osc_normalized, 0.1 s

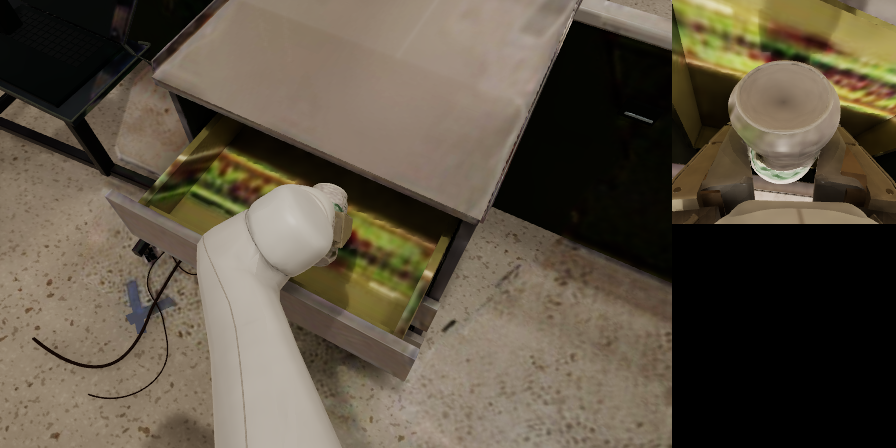R 586 -43 735, 57 9 -82, -28 96 -8, 56. Camera 279 -222 1330, 45 23 -86, 45 -89 0

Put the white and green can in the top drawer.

[-0.001, 0.001, -0.026, 0.000, 0.000, 0.000, 0.80]
